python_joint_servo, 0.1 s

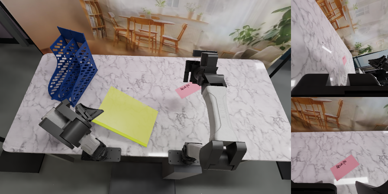R joints -1 72 72 -40 1 0, 341 -231 235, 76 -3 -65, -3 -100 0, 74. L joints 59 86 37 -77 76 58, 185 229 128, 76 -62 -19, -8 -39 92, 4. Camera -150 -1 894, 49 1 -87, 4 -100 1
right.servo_j([-0.019, 1.262, 1.250, -0.700, 0.016, 0.007])
right.gripper.move(0.074)
left.servo_j([1.036, 1.506, 0.641, -1.338, 1.328, 1.012])
left.gripper.move(0.004)

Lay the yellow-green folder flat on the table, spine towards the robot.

left.servo_j([1.019, 1.535, 0.570, -1.069, 1.300, 0.829])
left.gripper.move(0.019)
